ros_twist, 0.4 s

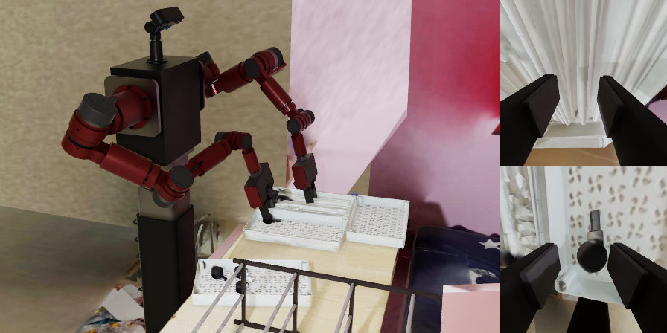R 400 -1 48, 22 24 -95, 5 -97 -23, 47. L 510 173 41, 26 0 -97, 0 100 0, 38. Camera 938 -1681 851, -32 88 -34, 94 34 0

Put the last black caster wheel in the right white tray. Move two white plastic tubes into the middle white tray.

right_twist: {linear: {x: 0.000, y: 0.002, z: -0.016}, angular: {x: 0.00, y: 0.00, z: 0.00}}
right_gripper: {position: 0.047}
left_twist: {linear: {x: 0.001, y: 0.000, z: -0.019}, angular: {x: 0.00, y: 0.00, z: 0.00}}
left_gripper: {position: 0.037}
